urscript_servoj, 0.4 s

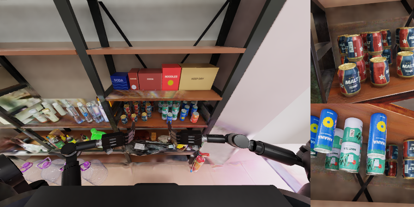R joints 151 -15 -164 -121 -56 -19 46, 482 -217 129, 95 -19 -25, -29 -85 -44, 114, tips -112 -40 144, -161 -173 131, -136 -196 131, -110 -215 123. L joints -72 -86 -145 119 -92 -103 -23, 471 287 123, 90 35 -24, 43 -79 43, 114, tips -111 41 144, -160 174 130, -136 197 129, -109 215 122. Torso joints 191. Base. Camera 37 1 720, 81 0 -58, 0 -100 -1
servoj([2.6331, -0.2637, -2.8631, -2.1089, -0.9727, -0.3274, 0.8094]) # right
rq_move(0) # right
set_thumb([-0.112, -0.040, 0.144]) # right
set_index([-0.161, -0.173, 0.131]) # right
set_middle([-0.136, -0.196, 0.131]) # right
set_ring([-0.110, -0.215, 0.123]) # right
servoj([-1.2584, -1.4966, -2.5296, 2.0815, -1.6099, -1.7916, -0.3957]) # left
rq_move(0) # left
set_thumb([-0.111, 0.041, 0.144]) # left
set_index([-0.160, 0.174, 0.130]) # left
set_middle([-0.136, 0.197, 0.129]) # left
set_ring([-0.109, 0.215, 0.122]) # left
set_torso([0.191])
set_base([0.000, 0.000, 0.0000])

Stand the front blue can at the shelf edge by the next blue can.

set_middle([-0.136, -0.195, 0.131]) # right
set_thumb([-0.112, 0.041, 0.144]) # left
set_middle([-0.135, 0.196, 0.130]) # left
set_base([0.020, 0.000, 0.0013])
